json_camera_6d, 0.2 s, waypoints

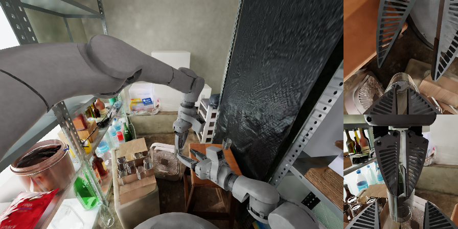R 70 195 628, -54 -13 83, 84 -15 53, 71. L 41 171 664, -13 88 45, -68 25 -69, 16. Base. Camera 621, 0 -86 -50
{"right": {"position": [0.070, 0.195, 0.628], "rotation": [-0.059, -0.981, -0.187, 0.837, -0.151, 0.526], "gripper": 0.071}, "left": {"position": [0.041, 0.171, 0.664], "rotation": [0.721, 0.398, -0.567, -0.680, 0.249, -0.690], "gripper": 0.016}, "base": [0.000, 0.000, 0.000]}

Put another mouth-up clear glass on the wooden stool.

{"right": {"position": [0.070, 0.195, 0.628], "rotation": [-0.059, -0.980, -0.188, 0.837, -0.151, 0.526], "gripper": 0.073}, "left": {"position": [0.043, 0.168, 0.664], "rotation": [0.719, 0.398, -0.570, -0.683, 0.251, -0.686], "gripper": 0.045}, "base": [0.000, 0.000, 0.000]}
